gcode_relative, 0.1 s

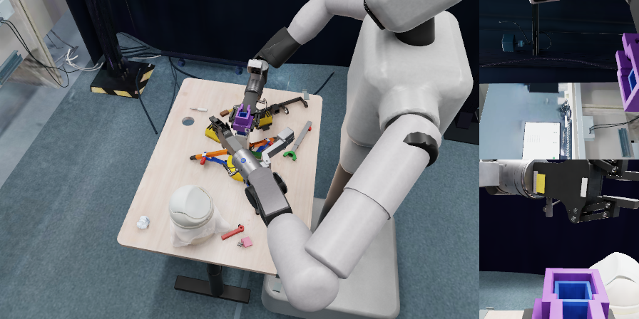R 354 -74 246, 4 100 1, 100 -4 0, 53. L 418 13 339, 68 -73 -2, -6 -3 -100, 17. Camera 214 696 1121, 11 -59 -80, -98 -19 0

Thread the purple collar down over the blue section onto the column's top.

T1 G91 G1 X0.2 Y-0.1 Z-2.8 A0.0 B0.0 C0.0 S41.5
T2 G91 G1 X0.0 Y0.0 Z0.0 A0.0 B0.0 C0.0 S18.0
